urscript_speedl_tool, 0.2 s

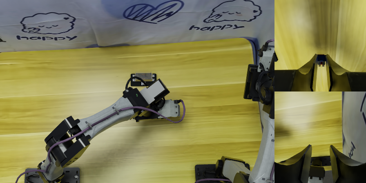R 355 1048 274, 4 87 49, 100 0 -8, 35. L 28 1289 243, 30 95 0, 1 0 -100, 17. Camera 1338, 0 97 25, 100 0 0

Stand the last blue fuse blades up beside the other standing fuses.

speedl(in_tool([0.000, 0.000, 0.000, 0.00, 0.00, 0.00]), a=5) # right
rq_move(149) # right
speedl(in_tool([-0.014, -0.006, 0.019, 0.02, -0.53, 0.02]), a=5) # left
rq_move(255) # left
